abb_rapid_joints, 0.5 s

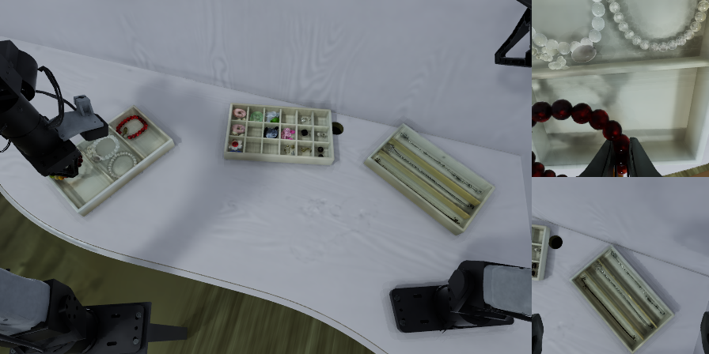R joints -12 76 99 -84 -7 -11, 273 -348 321, 49 1 -87, 2 -100 -1, 98. L joints 11 98 63 -57 0 57, 280 364 58, -3 0 -100, -72 -69 2, 10. Camera -22 31 593, 45 -6 -89, -6 -100 3
T_ROB_R: MoveAbsJ [-12.5,76.0,98.7,-84.0,-6.8,-11.4], vmax, fine, tool0;
T_ROB_R: g_MoveTo 98.2;
T_ROB_L: MoveAbsJ [10.7,97.7,63.3,-57.1,-0.2,57.1], vmax, fine, tool0;
T_ROB_L: g_MoveTo 10.4;

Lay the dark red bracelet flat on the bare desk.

T_ROB_L: MoveAbsJ [-3.6,90.5,57.7,-59.0,0.2,42.9], vmax, fine, tool0;
T_ROB_L: g_MoveTo 5.4;
